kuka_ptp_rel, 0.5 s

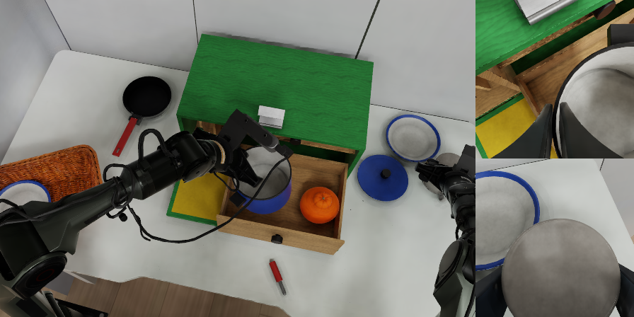R joints -17 122 -74 55 3 -57, 506 -465 56, 65 -18 -74, -26 -96 0, 80. L joints -38 102 -81 8 39 -12, 380 18 205, 46 -31 -83, -53 -85 2, 5. Camera 12 -48 990, 42 8 -91, 20 -98 0

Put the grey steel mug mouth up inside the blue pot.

R: PTP_REL {A1 0.00, A2 0.00, A3 0.00, A4 -0.09, A5 0.00, A6 0.06}
R: GRIP(65.0)
L: PTP_REL {A1 -0.14, A2 0.31, A3 0.14, A4 0.45, A5 -0.51, A6 -0.20}
L: GRIP(0.0)
